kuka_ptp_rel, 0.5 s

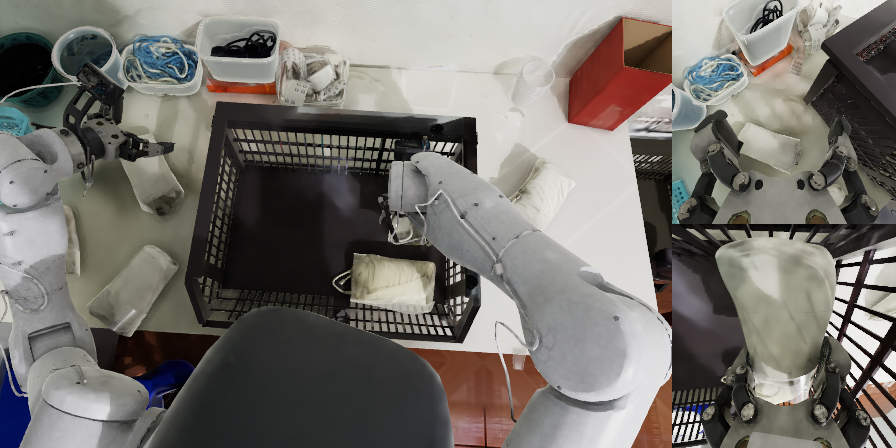R joints -141 86 128 -82 60 34 42, 495 -87 84, 23 -7 -97, 23 -96 13, 86. L joints 77 -50 -124 -106 24 -29 -80, 459 447 211, 76 -30 -58, -37 -93 0, 120. Camera 170 -13 923, 28 9 -96, 30 -95 0

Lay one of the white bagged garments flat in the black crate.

R: PTP_REL {A1 -3.05, A2 0.37, A3 -0.68, A4 1.49, A5 -0.41, A6 -0.40, A7 -1.85}
R: GRIP(45.5)
